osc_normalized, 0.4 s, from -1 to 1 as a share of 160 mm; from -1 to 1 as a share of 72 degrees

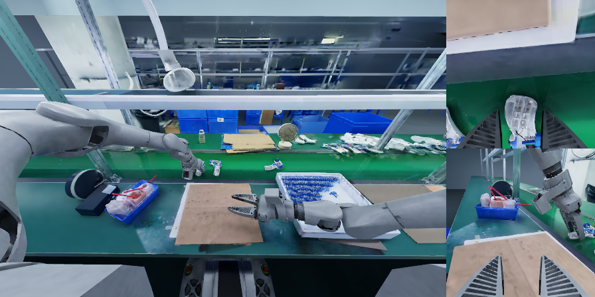R 233 -18 104, 33 90 -29, 94 -33 4, 51. L 536 192 9, 50 -9 -86, 13 99 -3, 55. Base. Camera -113 27 617, 84 0 -55, 0 -100 0

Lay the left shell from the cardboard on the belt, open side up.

[0.004, -0.002, 0.001, 0.000, 0.000, 0.000, 0.12, -0.007, 0.000, -0.006, 0.002, -0.003, 0.002, -0.03, 0.000, 0.000, 0.000]
